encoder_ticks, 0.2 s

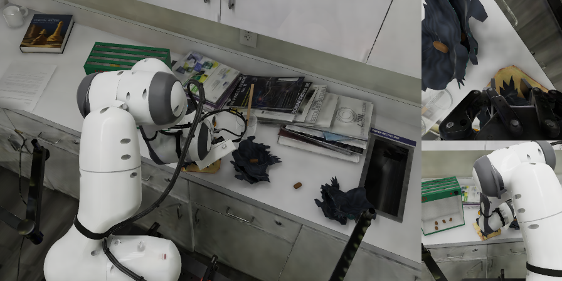R joints 28 45 -17 -125 -9 177 -32, 558 81 48, 19 -16 -97, -80 54 -25, 48. Camera -135 -285 1227, 52 28 -80, 47 -88 0
2369,2560,1855,628,1947,4061,1689,48

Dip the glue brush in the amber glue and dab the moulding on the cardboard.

2383,2507,1846,601,1946,4034,1687,48
